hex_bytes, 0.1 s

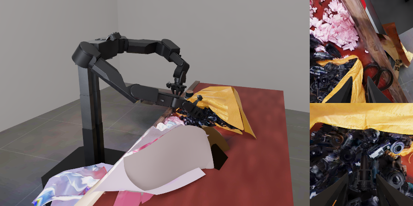R 299 769 1868, 73 62 29, 35 2 -94, 45. L 148 689 1999, -13 98 -12, -65 0 76, 24. Camera 819, 0 34 94, 100 0 0

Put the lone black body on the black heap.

7FB8027FD8008008008BC800800800800800800BF0
